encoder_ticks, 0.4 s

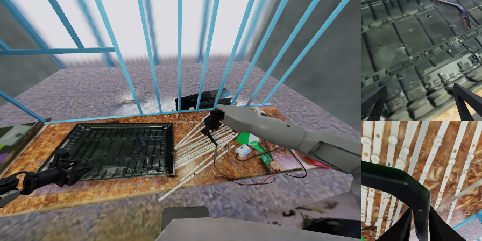R joints -62 -47 79 99 29 -8 77, 599 -164 110, 21 -2 -98, 69 71 13, 22. L joints 47 117 -87 -119 74 7 16, 338 545 167, 59 -26 -77, -40 -92 1, 88. Torso joints -67. Base. Head 0 49. Camera 160 61 695, 66 -2 -75, -3 -100 1
1338,1512,2947,3178,2379,1956,2923,22,2580,3382,1055,692,2885,2127,2229,88,-67,0,0,2048,2048,2604

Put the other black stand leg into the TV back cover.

1331,1648,2942,3125,2369,1908,2984,0,2580,3382,1055,692,2885,2127,2229,89,-67,0,0,2048,2048,2604
